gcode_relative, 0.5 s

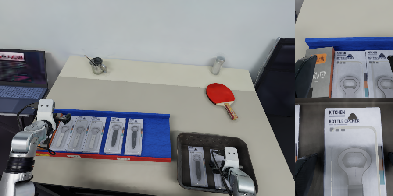R 308 -347 15, 60 0 -80, 0 -100 0, 79. L 382 338 169, 81 8 -58, 6 -100 -7, 79. Camera 23 -37 774, 63 4 -78, 9 -100 3

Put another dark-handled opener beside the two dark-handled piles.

T1 G91 G1 X0.0 Y0.1 Z0.8 A0.2 B0.4 C0.1 S65.5
T2 G91 G1 X0.0 Y0.0 Z0.0 A0.0 B0.0 C0.0 S80.0
